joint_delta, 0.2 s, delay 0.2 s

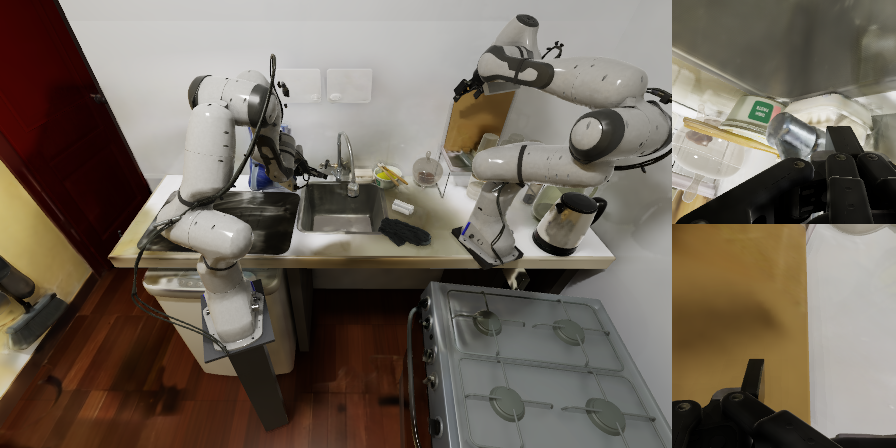R joints -4 -63 -7 -160 -3 127 -9, 353 -536 413, 50 -1 -86, 1 100 -1, 89. L joints -42 28 8 -119 -101 136 118, 471 12 101, 3 -82 -57, 93 23 -28, 2. Camera -657 363 908, 69 -25 -68, -34 -94 0

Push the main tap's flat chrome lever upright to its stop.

L492504497509496507494499
